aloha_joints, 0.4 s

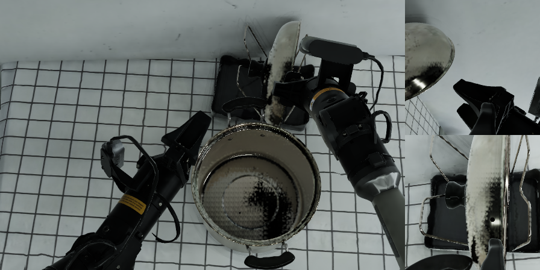R joints 19 96 -83 -15 43 37, 451 -193 239, 64 2 -77, -14 -98 -14, 61. L joints -50 80 -51 -39 -28 -47, 336 -4 327, 83 -55 -6, -3 -16 99, 68. Camera 15 -9 1085, 38 0 -92, -1 -100 0
[-0.877, 1.402, -0.896, -0.676, -0.483, -0.821, 0.68, 0.333, 1.682, -1.453, -0.264, 0.747, 0.641, 0.61]

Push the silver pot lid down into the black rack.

[-0.877, 1.402, -0.896, -0.676, -0.483, -0.821, 0.69, 0.338, 1.672, -1.454, -0.267, 0.749, 0.645, 0.61]
